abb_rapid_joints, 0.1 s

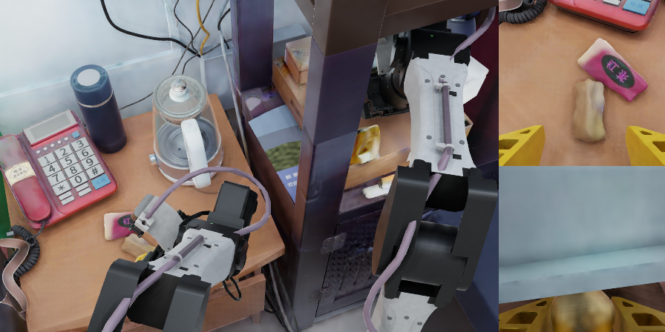R joints -31 106 99 -58 -9 -21, 396 -350 195, 45 -7 -89, -13 -99 1, 34. L joints -36 101 52 -25 -49 -69, 339 61 66, 59 52 -62, 65 -76 -1, 55. Camera -98 55 916, 52 -19 -83, -34 -94 0
T_ROB_R: MoveAbsJ [-30.6,105.8,98.9,-58.1,-9.3,-20.8], vmax, fine, tool0;
T_ROB_R: g_MoveTo 34.2;
T_ROB_L: MoveAbsJ [-36.1,100.6,51.8,-25.2,-49.4,-68.9], vmax, fine, tool0;
T_ROB_L: g_MoveTo 54.6;

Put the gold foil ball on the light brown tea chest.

T_ROB_R: MoveAbsJ [-30.4,106.0,99.2,-58.1,-10.1,-20.5], vmax, fine, tool0;
T_ROB_R: g_MoveTo 32.2;
T_ROB_L: g_MoveTo 54.4;
